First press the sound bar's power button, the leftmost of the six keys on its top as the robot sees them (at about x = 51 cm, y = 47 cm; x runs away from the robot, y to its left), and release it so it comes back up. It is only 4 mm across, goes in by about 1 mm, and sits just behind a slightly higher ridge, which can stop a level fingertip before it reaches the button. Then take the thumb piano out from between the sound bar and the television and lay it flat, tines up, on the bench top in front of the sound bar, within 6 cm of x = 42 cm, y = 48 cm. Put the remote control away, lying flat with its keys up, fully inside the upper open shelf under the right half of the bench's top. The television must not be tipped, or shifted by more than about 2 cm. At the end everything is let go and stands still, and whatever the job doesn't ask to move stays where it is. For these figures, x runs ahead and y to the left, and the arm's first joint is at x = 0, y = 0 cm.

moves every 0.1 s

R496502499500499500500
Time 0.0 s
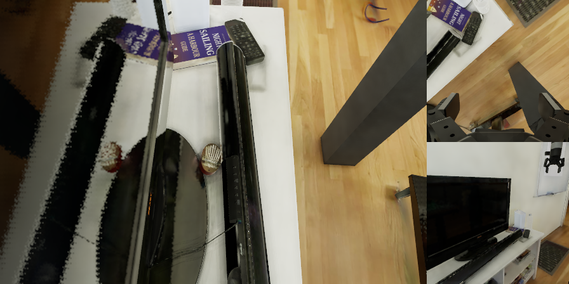C563 R559486397500600501571499570085

R485507496499496499500
R470516491498491499500
R454526483497486498500
R442538472497481498500
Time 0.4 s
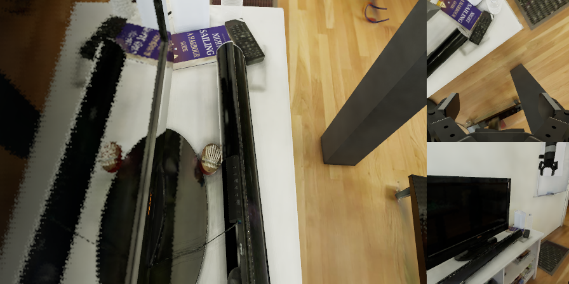C563 R551491394501600500565500576085

R434550460497478497500
R432562446497476497500
R435574433496475496500
R442584421496474495500
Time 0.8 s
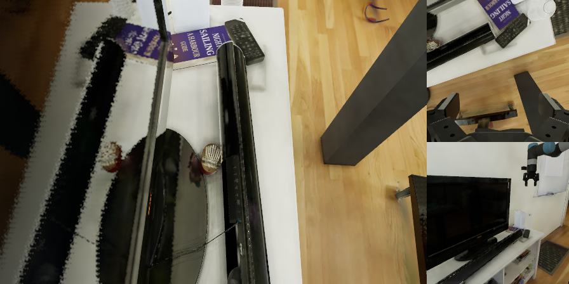C563 R524515372506600496537501593085

R454591413496474495500
R468594409497475495500
R483593411497477496500
R494587419498479496500
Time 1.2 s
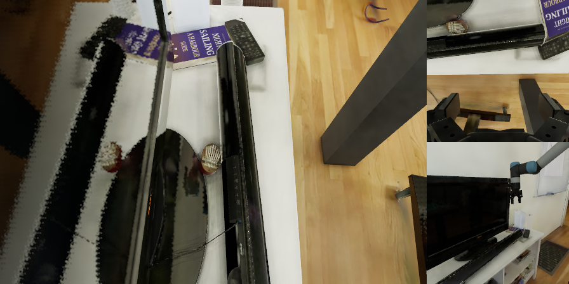C563 R513548340513599496507504600085

R503576431498483497500
R508559447499487497500
R508537467499492498500
R505517485499496499500
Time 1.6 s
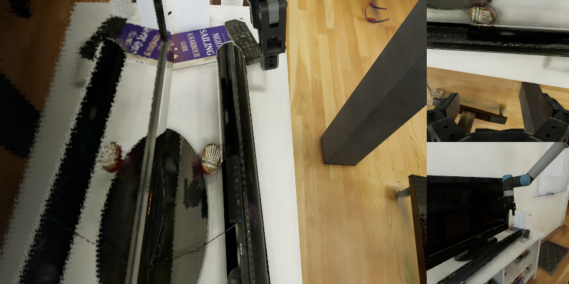C563 R515567323516599496492505600085

R502505496
R502502499
R502501500
R502501500
R502501500
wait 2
R496508493501499499500
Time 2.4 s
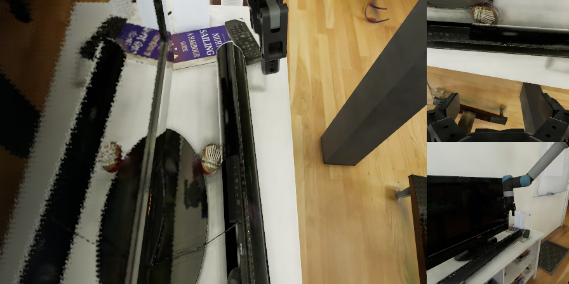C563 R516568322517599496492506599085

R483529475501496499500
R470557451500493500500
R465582433500491500500
R472594426500491501500
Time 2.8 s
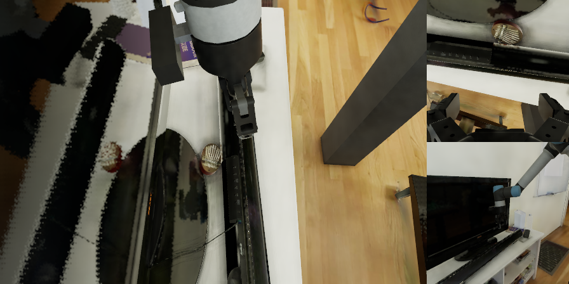C563 R507589304517598498483505598085

R483590433500492500500
R493565454500494501500
R498531478
R499507494
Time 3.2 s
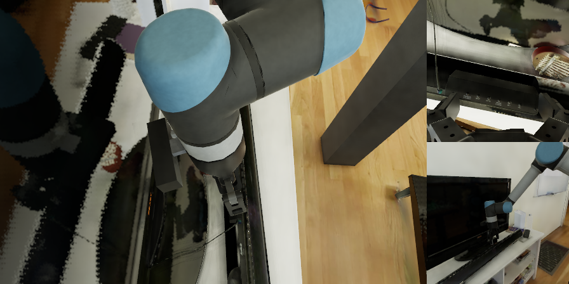C563 R504611289517599499476505597085

R498499499
R498499499
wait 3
R499502501
R499504502
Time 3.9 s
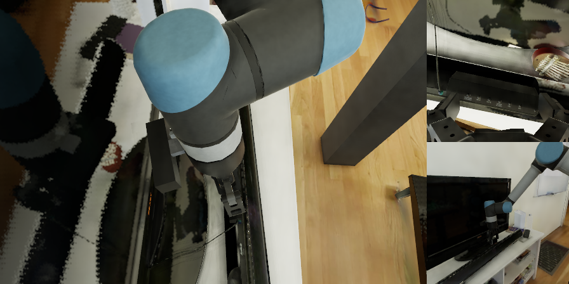C563 R504611289517599499476505597085

R499505502
R499504503
R498504503
R498504503
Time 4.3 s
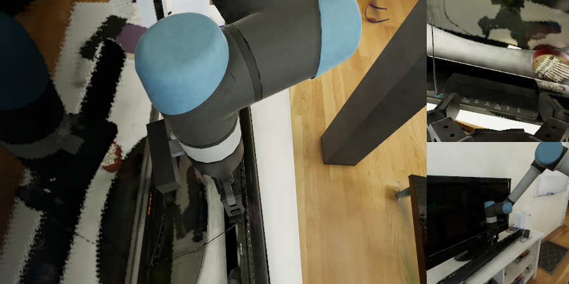C563 R504612290517599499476505597085

R499505503
R499504503
R498504503
R499504503
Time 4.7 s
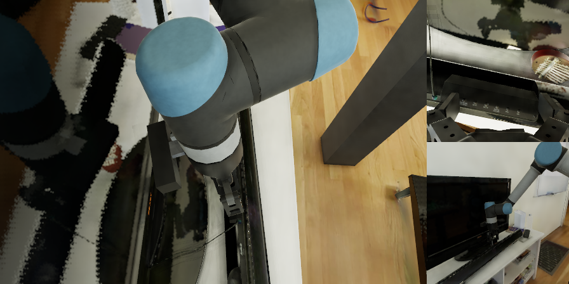C563 R504613290517599499476505597085

R498504503500501500500
R499503503
R499503503
R499503503
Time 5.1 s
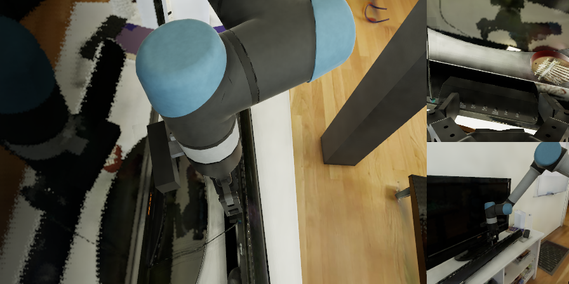C563 R503614290517599499477505597085

R500504503
R499504502
R499504502
R500504502
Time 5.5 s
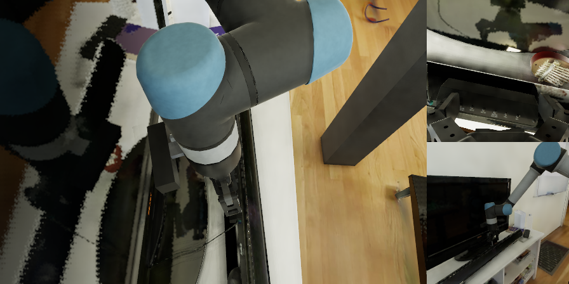C563 R503615290517599499477505597085

R500503502
R500502502
R500502502
R500502502
R500502502
R500501502
R500501502
R500501502
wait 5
R498498506500502501500
R493492518501506506500
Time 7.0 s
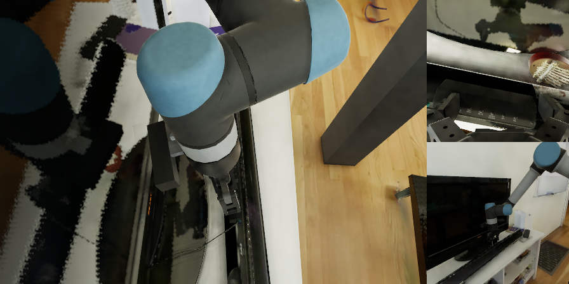C563 R503615292516599499478505598085

R487483534501511512500
R484474544502514516500
R486471543501514516500
R490476531501510512500
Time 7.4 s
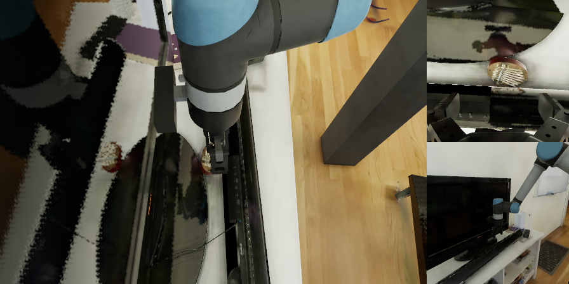C563 R498608306498600499493501600085

R495486514500505506500
R497493502
R498495498
R497495498
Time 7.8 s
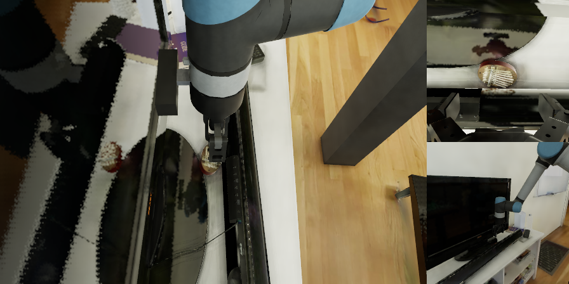C563 R497606309496600500496500600085

R497495498
R498496498
R499497498
R499498499
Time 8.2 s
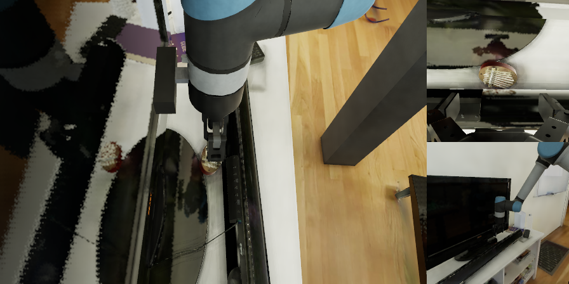C563 R497605309495600499496500600085

hold
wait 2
R497514499
R493547499
R492578500501499499500
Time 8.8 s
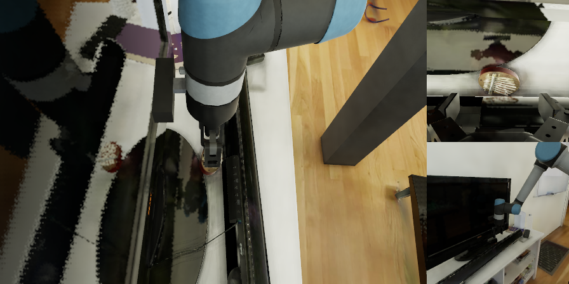C563 R495614308495600499496501600085

R496576501
R500544502
R502515501
R502503501
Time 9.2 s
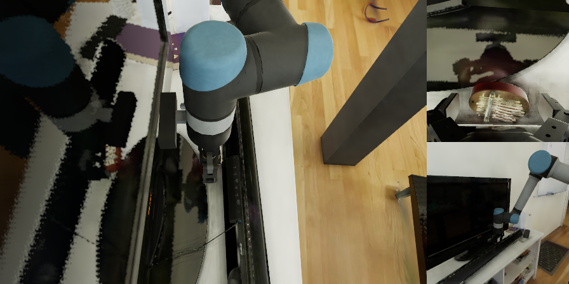C563 R494629308496600500496500600085

R501503501
R501502501
R501502501
R501501501
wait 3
R501501501500500499460
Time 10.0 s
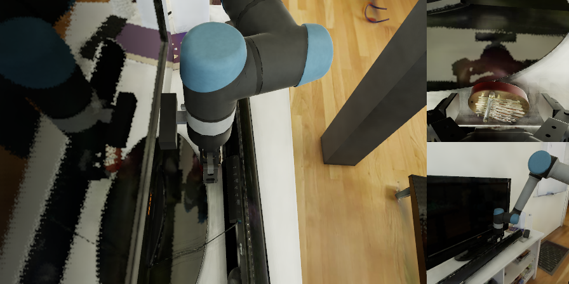C563 R494629308496600500495500600084

R501500501500500499460
R500500501500500500461
R499499500500500500476
R500498500500500500481
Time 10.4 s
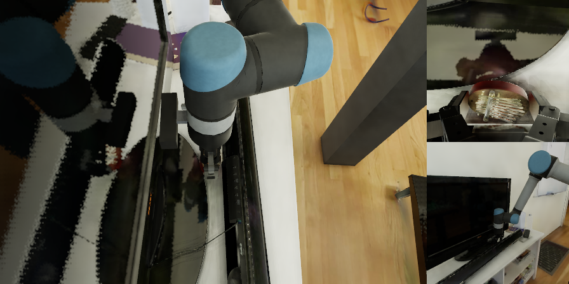C563 R495629309496600500495500600064

R499498499500500500481
R497493500500500503481
R492488499500500506490
R491485499500500507490
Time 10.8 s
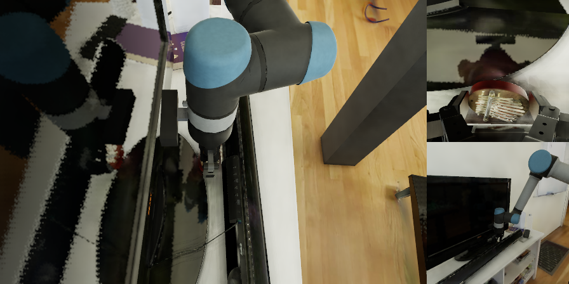C563 R494628309494600500495499600064

R493490498500500504490
R497494498
R498496498
R499496498
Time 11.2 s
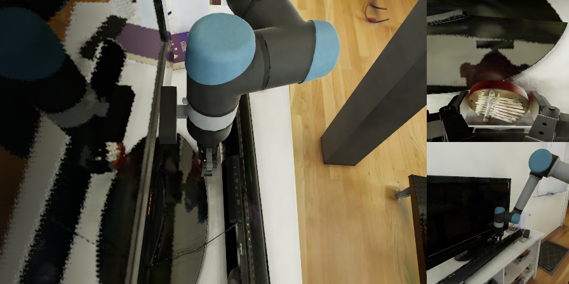C563 R493626309491600500495499600064

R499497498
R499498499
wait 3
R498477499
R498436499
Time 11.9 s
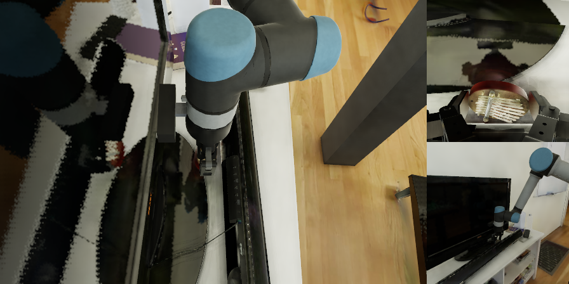C563 R492621308490600500495499600062

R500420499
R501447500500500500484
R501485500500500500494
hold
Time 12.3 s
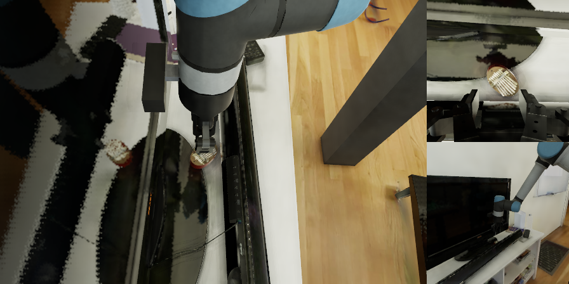C563 R492604308490599500495499600045

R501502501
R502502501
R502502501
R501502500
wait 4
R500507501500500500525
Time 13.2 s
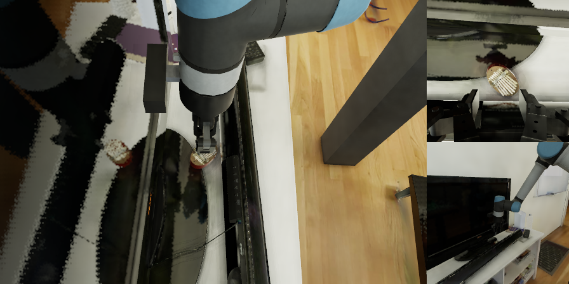C563 R492604308490599500495499600045

R500512501500500500525
R500517502499499500524
R499516502499499501513
R499517502
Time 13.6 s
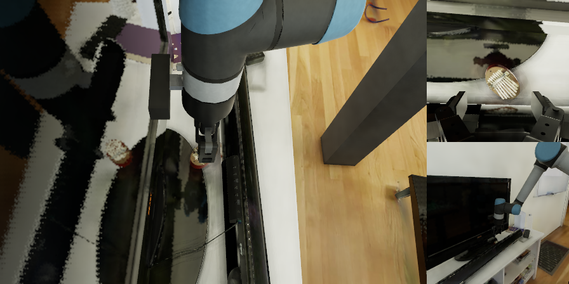C563 R492609309490599499495500600070

R499514501
R500514502500499500500
R499514502
R498516502500498501500
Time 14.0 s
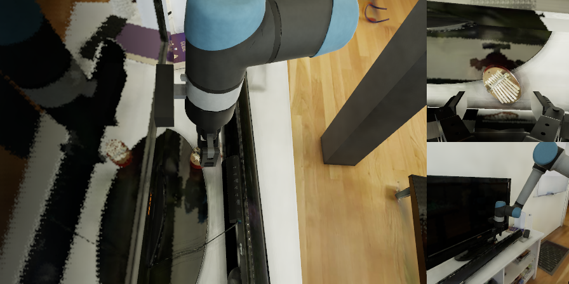C563 R493615309489599499494500600070

R498515501
R498514502
R498512502
R498510502
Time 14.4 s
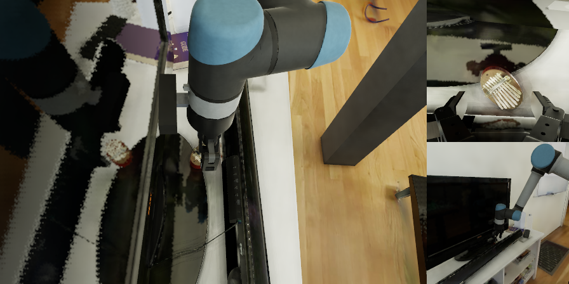C563 R493620309489599499493500600070

R498508501500499500500
R498508502
R497508502
R498508502
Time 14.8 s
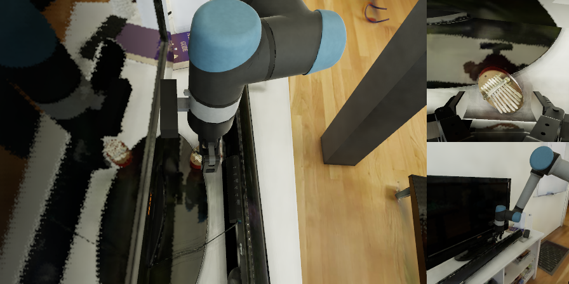C563 R493623310489599499492500600070

R498506501500499501500
R498506501
R498505501
R499505501
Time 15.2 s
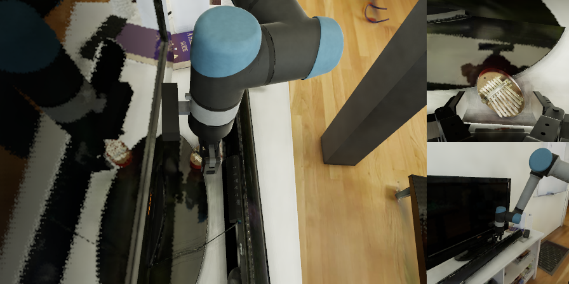C563 R493625310488599499491500600070

R498504501
R498504501
R498504501
R498503501
